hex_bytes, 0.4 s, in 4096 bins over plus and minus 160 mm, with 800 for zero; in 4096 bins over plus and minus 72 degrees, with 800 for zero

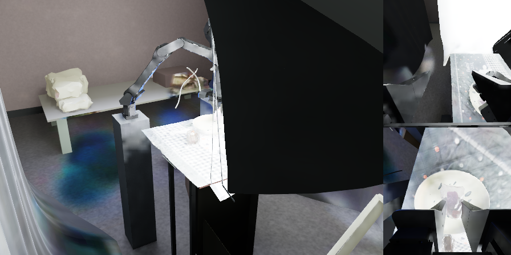R 118 511 1317, -3 100 1, 86 3 -52, 16. L 312 276 1359, 37 61 -70, -88 -2 -48, 86. Camera 570, 0 40 92, 100 0 0

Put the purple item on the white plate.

7FB7FF93C7F8801807FCE800800800800800800000
